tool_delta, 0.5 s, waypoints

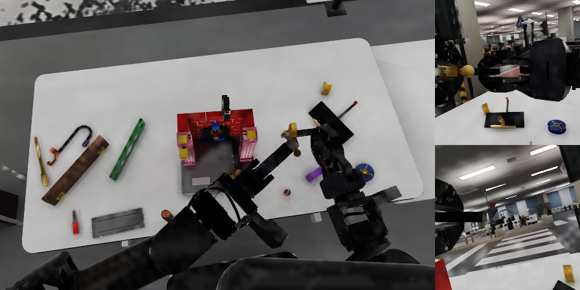R 247 682 293, -26 2 97, -25 97 -9, 14. L 165 657 248, 70 24 67, -26 96 -7, 14. Camera 925, 0 93 36, 100 0 0

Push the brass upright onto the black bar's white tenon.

R502500500500500500486 L501500503500501500516
